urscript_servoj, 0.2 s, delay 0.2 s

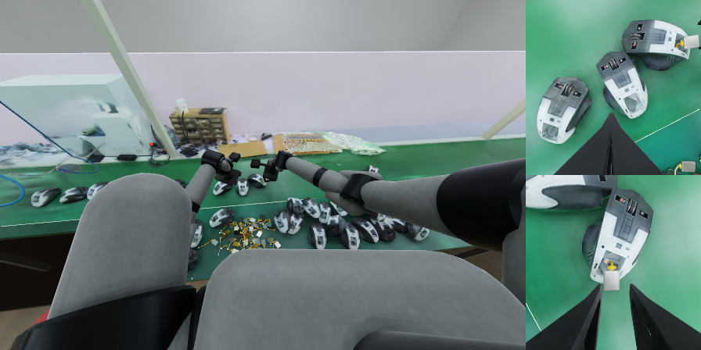R joints -36 1 -47 -62 -21 39 -48, 604 40 57, 22 29 -93, 97 -19 17, 29. L joints -7 27 -9 -114 17 80 -13, 548 200 98, 42 -16 -89, -35 -94 1, 0. Torso joints 663. Base. Camera 64 61 637, 70 0 -72, 1 -100 1
servoj([-0.6365, 0.0195, -0.8205, -1.0862, -0.3714, 0.6862, -0.8402]) # right
rq_move(173) # right
servoj([-0.1226, 0.4710, -0.1500, -1.9936, 0.2969, 1.3889, -0.2252]) # left
rq_move(255) # left
set_torso([0.663])
set_base([0.000, 0.000, 0.0000])

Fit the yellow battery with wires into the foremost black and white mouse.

servoj([-0.6390, 0.0219, -0.8232, -1.0758, -0.3767, 0.6693, -0.8544]) # right
rq_move(169) # right
set_base([0.000, 0.000, -0.0002])
